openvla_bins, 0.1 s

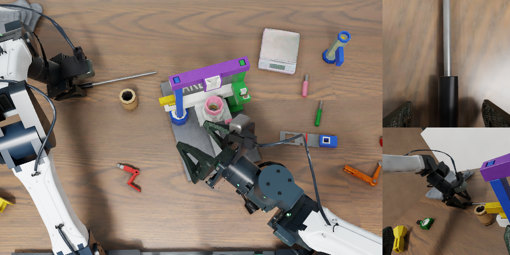R 9 17 723, -76 -61 23, 56 -43 70, 91. L -297 -114 1000, 47 18 86, 23 92 -32, 56. Camera 925, 0 -33 -95

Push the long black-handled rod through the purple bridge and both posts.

128 128 128 128 128 128 255 129 129 129 127 128 127 159
